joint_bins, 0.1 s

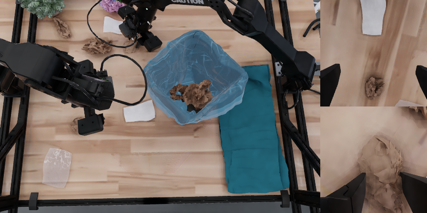R joints -22 147 124 -52 -18 -58, 170 65 15, -20 33 -92, 80 60 5, 36. L joints -20 90 82 -68 -5 -32, -104 144 189, 0 -22 -97, -98 -20 4, 77. Camera -286 -10 875, 24 -1 -97, -2 -100 1

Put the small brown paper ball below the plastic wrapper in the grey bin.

128 128 128 128 128 128 0 122 128 118 127 132 118 248
